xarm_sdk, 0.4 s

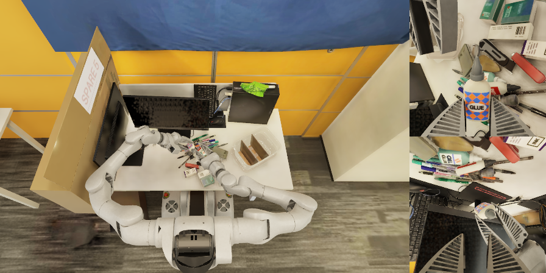R 499 -23 213, 80 44 -42, -50 86 -5, 37. L 561 37 143, 21 -63 -75, -48 60 -64, 39. Camera -130 -25 1473, 49 -2 -87, -3 -100 1
right.set_servo_cartesian([499.5, -22.7, 213.2, -173.3, 65.1, -143.7])
right.set_gripper_position(261)
left.set_servo_cartesian([560.5, 37.3, 143.0, -139.6, -10.1, -150.1])
left.set_gripper_position(278)

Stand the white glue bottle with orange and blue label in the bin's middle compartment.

right.set_servo_cartesian([493.9, -10.7, 209.2, -171.2, 67.1, -140.8])
right.set_gripper_position(256)
left.set_servo_cartesian([563.1, 47.4, 144.4, -140.7, -16.8, -142.5])
left.set_gripper_position(242)
